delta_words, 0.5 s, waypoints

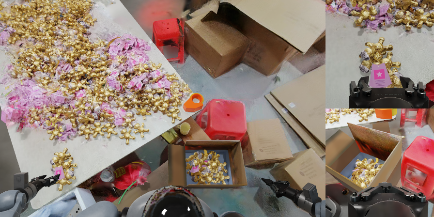R 505 1066 96, -44 75 49, 84 15 52, 0. L -582 1084 119, -1 90 44, 100 -2 6, 71. Camera 1470, 0 91 42, 100 0 0

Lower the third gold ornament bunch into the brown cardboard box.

R right 0 L left 6 down 12 near 2 tipnear 1 ccw 4 open 1
